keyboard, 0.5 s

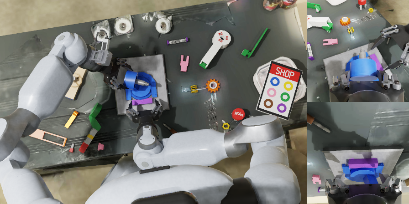R -37 1438 240, -9 72 69, -99 -2 -11, 84. L -84 1378 305, 55 82 -15, -24 -1 -97, 64. Camera 1500, 0 99 16, 100 0 0

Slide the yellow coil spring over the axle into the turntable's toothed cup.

R> d27 r14 s4 k15 e6 j9 x41 L> x42
